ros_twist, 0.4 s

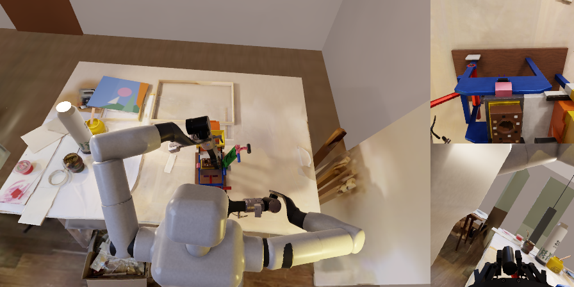R 189 -29 159, -20 95 24, 86 6 50, 19. L 387 -35 180, 2 -28 -96, 100 10 -1, 39. Camera -195 -36 1152, 57 1 -82, 6 -100 3

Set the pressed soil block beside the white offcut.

right_twist: {linear: {x: 0.000, y: 0.000, z: 0.000}, angular: {x: 0.00, y: 0.00, z: 0.00}}
right_gripper: {position: 0.006}
left_twist: {linear: {x: -0.001, y: -0.002, z: 0.045}, angular: {x: 0.00, y: 0.00, z: 0.00}}
left_gripper: {position: 0.027}
